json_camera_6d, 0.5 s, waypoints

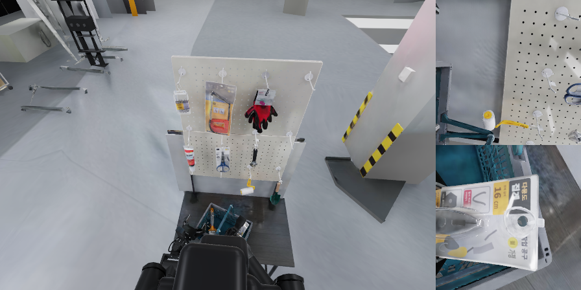R 107 559 1288, 23 34 91, 77 51 -39, 69. L -112 440 1258, 50 -63 59, 86 27 -44, 107. Camera 1406, 0 -70 -71
{"right": {"position": [0.107, 0.559, 1.288], "rotation": [0.592, -0.792, 0.147, 0.771, 0.505, -0.387], "gripper": 0.069}, "left": {"position": [-0.112, 0.440, 1.258], "rotation": [-0.115, -0.723, -0.681, 0.857, 0.274, -0.436], "gripper": 0.107}}

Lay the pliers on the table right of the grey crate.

{"right": {"position": [0.117, 0.513, 1.235], "rotation": [0.646, -0.753, 0.122, 0.750, 0.598, -0.282], "gripper": 0.029}, "left": {"position": [-0.112, 0.440, 1.258], "rotation": [-0.115, -0.723, -0.681, 0.857, 0.274, -0.436], "gripper": 0.107}}
